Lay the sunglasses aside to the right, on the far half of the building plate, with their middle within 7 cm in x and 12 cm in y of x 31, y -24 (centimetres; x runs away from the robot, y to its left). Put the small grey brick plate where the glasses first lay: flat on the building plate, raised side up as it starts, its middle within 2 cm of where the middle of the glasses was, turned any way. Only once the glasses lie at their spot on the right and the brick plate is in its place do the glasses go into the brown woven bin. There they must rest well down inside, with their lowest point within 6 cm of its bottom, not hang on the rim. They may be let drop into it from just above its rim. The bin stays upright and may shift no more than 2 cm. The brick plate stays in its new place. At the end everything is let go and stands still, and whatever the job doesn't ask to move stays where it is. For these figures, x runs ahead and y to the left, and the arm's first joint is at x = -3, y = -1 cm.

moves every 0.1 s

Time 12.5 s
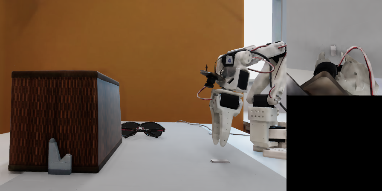C499 R533521363483598491498509600037

R502509496503493496500
R501503501502500497500
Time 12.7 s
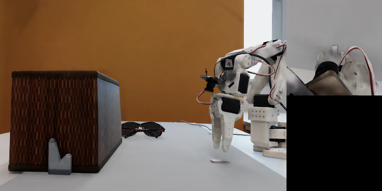C499 R533522362485598492494507600037

hold
hold
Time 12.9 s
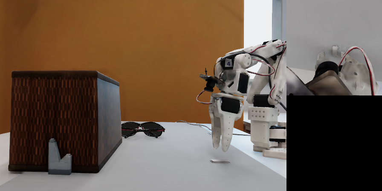C499 R533522362485598492494507600037

hold
hold
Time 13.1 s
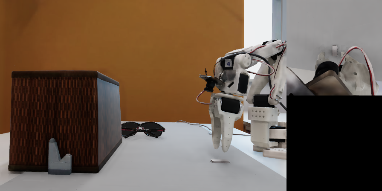C499 R533522362485599492494507600037

hold
hold
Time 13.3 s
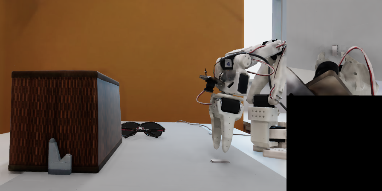C499 R533523362486599492494507600037

hold
R500505501
R500510501
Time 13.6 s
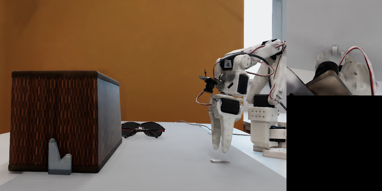C499 R533523362485599492494507600037

R499512500500502500500
R501513501
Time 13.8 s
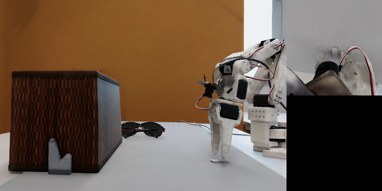C499 R533526362485599492494507600037

R501510501
R501508502
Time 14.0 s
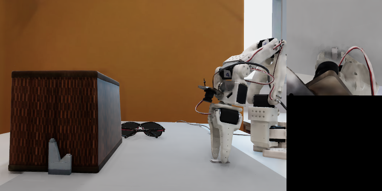C499 R533527362485599492494507600037

R501505501
R501504501
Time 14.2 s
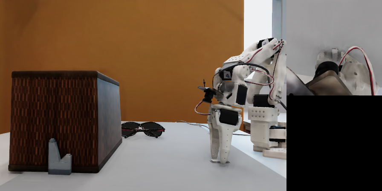C499 R532528362484598492494508600037

R502504501500501500463
R503504502501501499463
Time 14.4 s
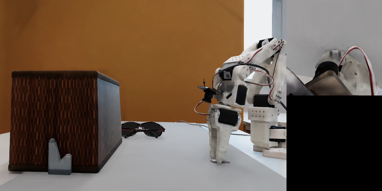C499 R532527362483598491494508600025

R503504502501500498476
R504504503501500498487
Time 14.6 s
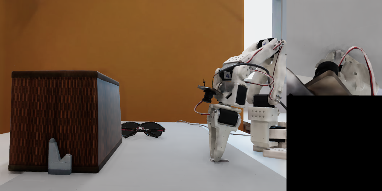C499 R532527362483598491495508600014

R504504503501500498487
R504504502501500498487
R504499502
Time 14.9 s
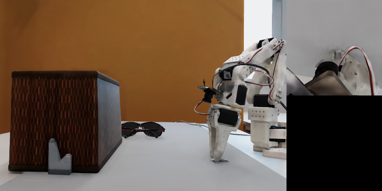C499 R532527362483598491495508600014

R504493503
R502486502
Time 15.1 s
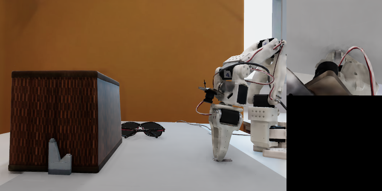C499 R534527363487599493495506600014

R498480499
R497486498498501503490
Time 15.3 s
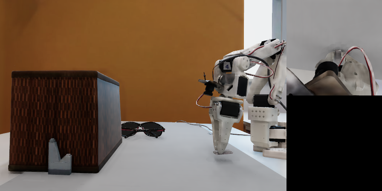C499 R534524363488599494495506600014

R498496499
hold
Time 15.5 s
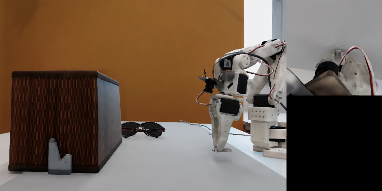C499 R533523363487599493495506600014

hold
hold
hold
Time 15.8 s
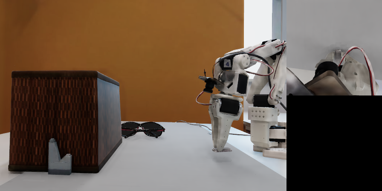C499 R533523363487599493495506600014

hold
hold
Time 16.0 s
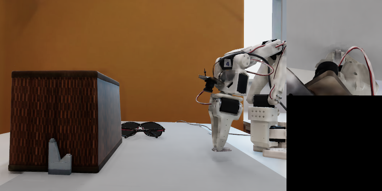C499 R533523363486599493495507600014

hold
R492498502500504500490
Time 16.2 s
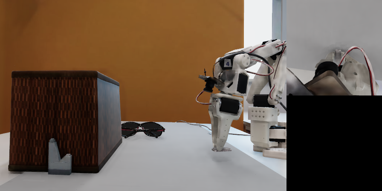C499 R533522363485599493496507600014

R483495503500507500490
R469501508501512500490
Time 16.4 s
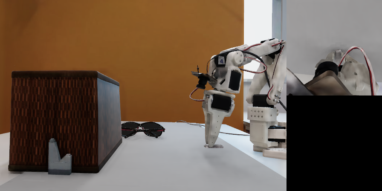C499 R529521363483598492500508600014

R459508513501517499490
R455507517501518499490
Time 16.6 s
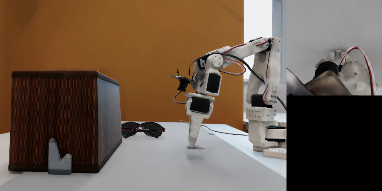C499 R519522367483598495516508598014

R455503519500516499490
R464503517501512499490
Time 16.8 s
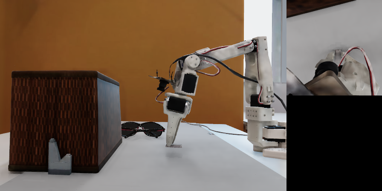C499 R510522371481598497527508596014

R472505513500508499490
R482509510500506498490
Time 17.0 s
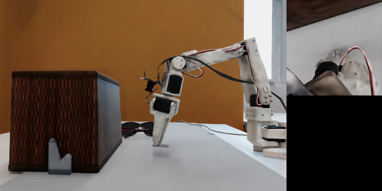C499 R504523374481598498532508594014

R489512508500504497490
R496511502
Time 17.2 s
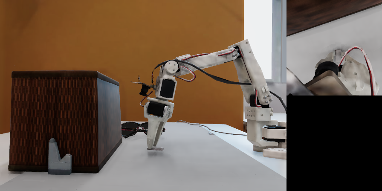C499 R502525375482598499534507594014

R499508498500499498490
R500505498500499499514
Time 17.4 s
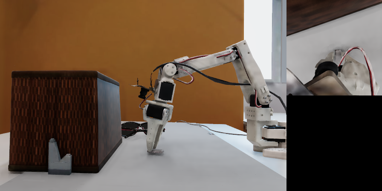C499 R502526375483599499535507594015

R500503498500499499514
R501502498500499499512
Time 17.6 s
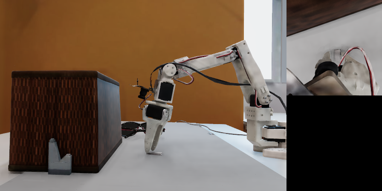C499 R502526375483599499535507594025

R501502499
R501502499
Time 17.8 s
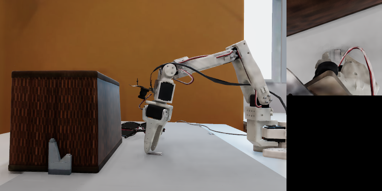C499 R502526375483598499535507594027

R500502499
R501502499
R501502499
R501503498
R501502498
R501502499
R501502499
R500502498
R501502499
R501502499
R501502499
R501502499
R500502498
R500502498
R501502499
R501502499
R501502499
R501502499
R500501498
R500501498
R501502499
R501502499
R501502499
R501502498
R501502499
hold
R501502499
R503493502499504500500
R504484507499508502500
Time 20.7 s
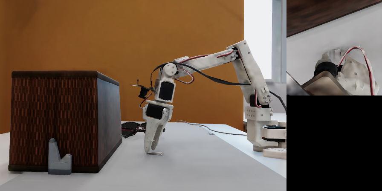C499 R502526375483598499537507593027

R503482517497522503500
R502486525495535503500
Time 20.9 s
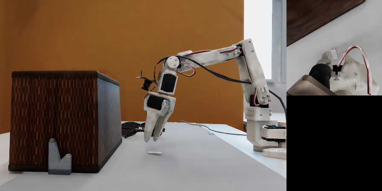C499 R503521380479598500556512582027

R501492529493541504500
R500495529493544504500
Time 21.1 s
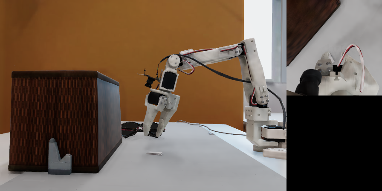C499 R503520386477597502579517559027

R499497529492545505505
R499497529492544505505
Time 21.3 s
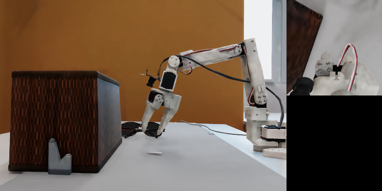C499 R503519392474597504593524528030

R500496529492543505505
R500495528491543506500
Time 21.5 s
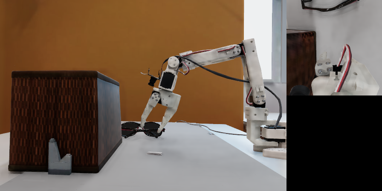C499 R503518398472596507596528494033

R501494528491543507500
R502494529491543507500
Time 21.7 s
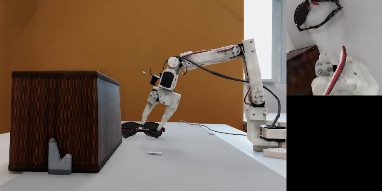C499 R504517404471595510587531461034

R502492529491543508500
R503491529491543508500
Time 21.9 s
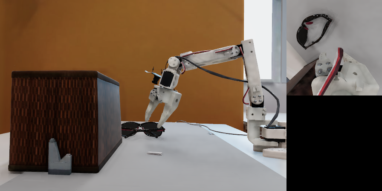C499 R504515410468594514567532433034

R503490530491543509505
R504491531490542509505
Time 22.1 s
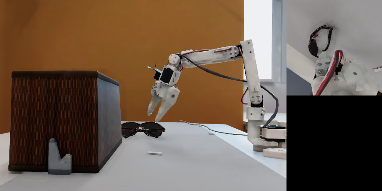C499 R505512417465592518539532414036

R506492531490542508500
R507493532489543508500
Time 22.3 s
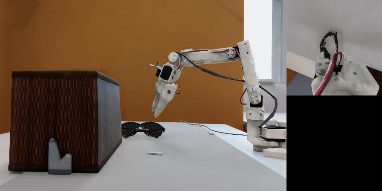C499 R506511422465591522515528405038

R506496529491536507500
R505501525492530505500
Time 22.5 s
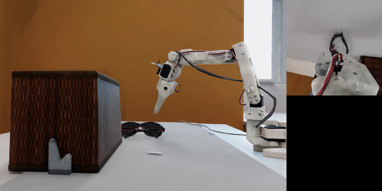C499 R507509430465590526481520404038

R503509518492521501500
R501513514494514498500
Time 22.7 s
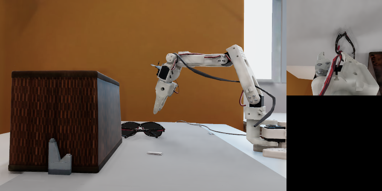C499 R508509433467590527469516406038

R500510506496505497500
R499504500499499498500
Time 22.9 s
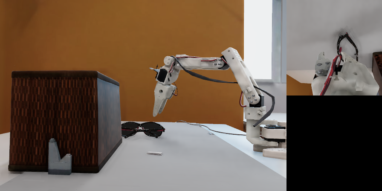C499 R508512434470592526464514408038

R499502498
R499502498
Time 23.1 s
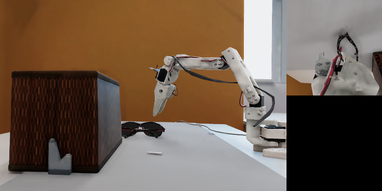C499 R508511434469592526464514408038

R499502498
R499502498
R499503499
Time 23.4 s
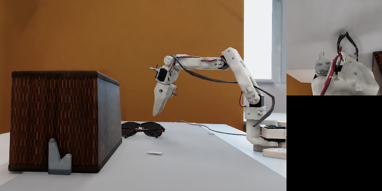C499 R508511434469592526464514408038

R500503499
R500503498
